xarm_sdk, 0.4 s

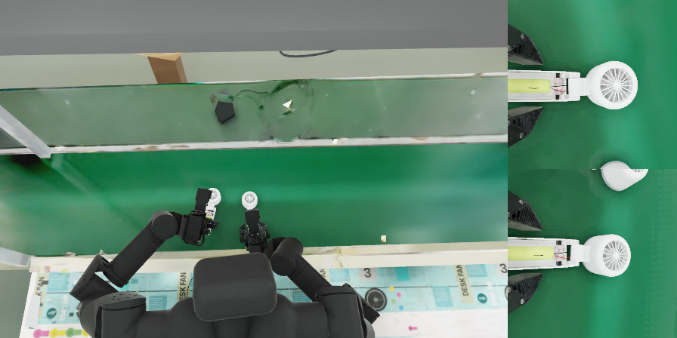R 344 -61 6, 55 6 -83, 12 -99 1, 53. L 369 115 7, 32 -8 -94, -24 -97 0, 53. Camera 25 -32 1353, 38 -3 -92, -3 -100 1
right.set_servo_cartesian([343.9, -61.0, 5.6, 179.6, -33.7, 7.0])
right.set_gripper_position(419)
left.set_servo_cartesian([369.4, 114.8, 7.3, 179.9, -19.5, -13.6])
left.set_gripper_position(416)

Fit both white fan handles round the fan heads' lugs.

right.set_servo_cartesian([346.9, -81.4, 75.3, 180.2, -34.3, 6.6])
right.set_gripper_position(425)
left.set_servo_cartesian([372.4, 141.4, 82.1, 179.7, -20.2, -13.7])
left.set_gripper_position(421)
